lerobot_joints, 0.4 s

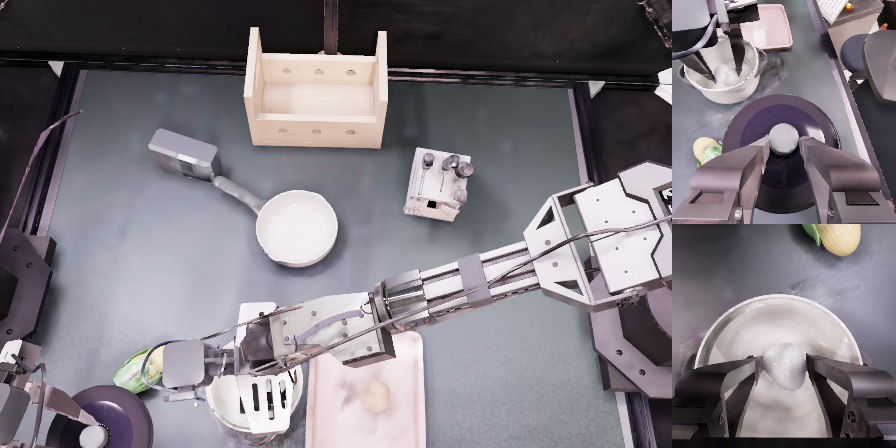R joints 11 37 -11 -2 47 2, -102 80 31, -5 30 -95, 98 18 0, 38. L joints -66 -24 62 59 40 -101, -181 246 127, -11 -70 -70, -99 14 1, 24. Camera -248 -18 823, 43 0 -90, 3 -100 2
{"right_j1.pos": 11.0, "right_j2.pos": 36.9, "right_j3.pos": -11.1, "right_j4.pos": -1.6, "right_j5.pos": 47.2, "right_j6.pos": 2.2, "right_grip.pos": 71, "left_j1.pos": -66.2, "left_j2.pos": -23.9, "left_j3.pos": 61.6, "left_j4.pos": 58.9, "left_j5.pos": 40.4, "left_j6.pos": -101.4, "left_grip.pos": 44}

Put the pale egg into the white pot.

{"right_j1.pos": 11.4, "right_j2.pos": 36.8, "right_j3.pos": -11.1, "right_j4.pos": -1.5, "right_j5.pos": 47.0, "right_j6.pos": 1.9, "right_grip.pos": 51, "left_j1.pos": -66.2, "left_j2.pos": -23.9, "left_j3.pos": 61.6, "left_j4.pos": 58.9, "left_j5.pos": 40.4, "left_j6.pos": -101.4, "left_grip.pos": 24}
